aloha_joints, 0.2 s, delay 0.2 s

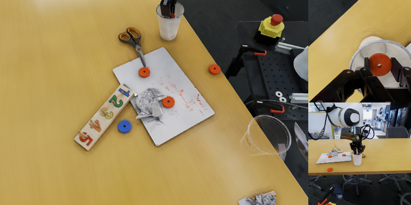R joints -15 10 0 -135 -1 145 1, 495 -135 88, -1 1 -100, 28 96 0, 37. Camera 520 427 544, 3 -45 -89, -100 -4 -1
[-0.264, 0.175, -0.002, -2.349, -0.010, 2.531, 0.020, 0.43]

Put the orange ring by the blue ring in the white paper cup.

[-0.264, 0.168, -0.002, -2.348, -0.010, 2.523, 0.019, 0.60]
